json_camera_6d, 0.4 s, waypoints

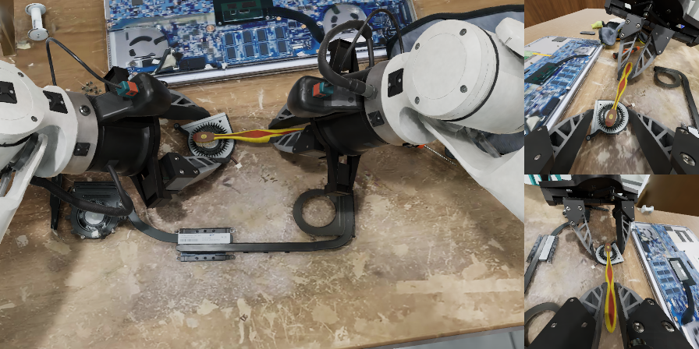R 23 -40 853, -62 13 77, 4 -98 20, 12. L -59 -36 866, 72 2 70, 34 87 -37, 53. Camera 790, 0 -40 -92
{"right": {"position": [0.023, -0.040, 0.853], "rotation": [-0.781, -0.152, -0.606, 0.036, -0.979, 0.200], "gripper": 0.012}, "left": {"position": [-0.059, -0.036, 0.866], "rotation": [0.612, -0.501, -0.612, 0.335, 0.865, -0.373], "gripper": 0.053}}

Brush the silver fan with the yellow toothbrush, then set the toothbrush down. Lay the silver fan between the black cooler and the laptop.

{"right": {"position": [0.029, -0.041, 0.853], "rotation": [-0.790, -0.150, -0.595, 0.035, -0.979, 0.201], "gripper": 0.000}, "left": {"position": [-0.059, -0.036, 0.866], "rotation": [0.612, -0.501, -0.612, 0.335, 0.865, -0.373], "gripper": 0.036}}
